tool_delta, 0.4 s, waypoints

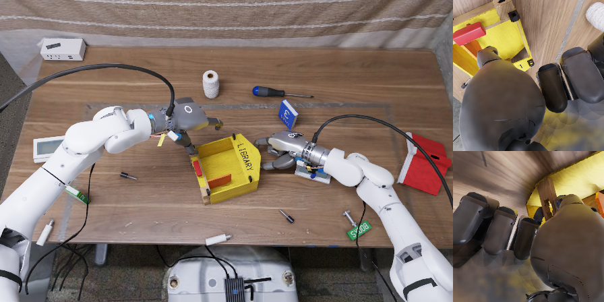R 94 994 438, -67 71 -21, 29 0 -96, 20, tips -34 -151 231, -31 -177 231, -14 -149 134, 6 -152 126, 27 -156 120. L -69 869 449, 10 99 5, 60 -10 80, 79, tips -52 124 235, -55 214 234, -9 137 133, 10 139 129, 36 142 125. Camera 1037, 0 90 43, 100 0 0

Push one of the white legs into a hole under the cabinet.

R500500500500500500480i500501500 L560458498496499463502t500500500i500500500
